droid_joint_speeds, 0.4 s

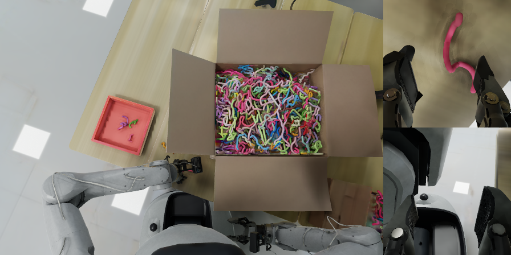R joints -37 -19 -49 -98 -74 9 -63, 38 -165 91, 7 99 -9, 100 -7 0, 61. L joints 22 -56 14 -106 35 1 -48, 278 33 34, 6 -33 -94, -98 -19 0, 56. Camera 295 6 1123, 17 -1 -99, 1 -100 1

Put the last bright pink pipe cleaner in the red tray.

[0.00, 0.00, 0.00, 0.00, 0.00, 0.00, 0.00, 0.48, 0.02, -0.05, 0.00, 0.05, 0.01, 0.01, 0.01, 0.55]
